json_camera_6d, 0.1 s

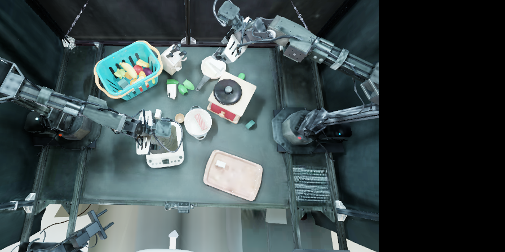R 101 -266 708, -52 -11 84, -54 81 -23, 62. L -117 49 790, 42 27 87, 3 -96 28, 58. Camera 876, -1 -27 -96
{"right": {"position": [0.101, -0.266, 0.708], "rotation": [0.658, 0.576, 0.486, -0.542, 0.810, -0.226], "gripper": 0.062}, "left": {"position": [-0.117, 0.049, 0.790], "rotation": [-0.908, 0.093, 0.410, 0.028, -0.959, 0.281], "gripper": 0.058}}

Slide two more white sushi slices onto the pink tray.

{"right": {"position": [0.101, -0.266, 0.708], "rotation": [0.658, 0.576, 0.486, -0.542, 0.810, -0.226], "gripper": 0.062}, "left": {"position": [-0.163, 0.039, 0.814], "rotation": [-0.922, 0.111, 0.370, -0.007, -0.962, 0.272], "gripper": 0.059}}
